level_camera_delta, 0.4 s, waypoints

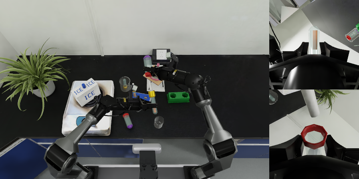R 55 569 508, -77 31 55, -56 -74 -37, 38. L 76 657 370, 96 24 11, -26 78 57, 22. Camera 998, -1 82 57, 100 2 0

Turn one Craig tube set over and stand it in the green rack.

R500500500500500500462 L504495493495505495478
